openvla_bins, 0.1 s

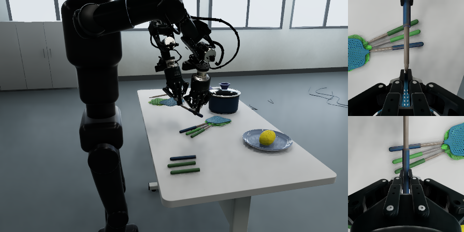R 92 -19 1197, -8 81 59, 87 -24 44, 12. L 26 -61 1308, 22 97 9, -87 24 -44, 8. Camera 509, 0 -94 -35

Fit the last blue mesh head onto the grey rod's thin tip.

128 128 128 128 128 128 0 129 129 126 128 128 128 0
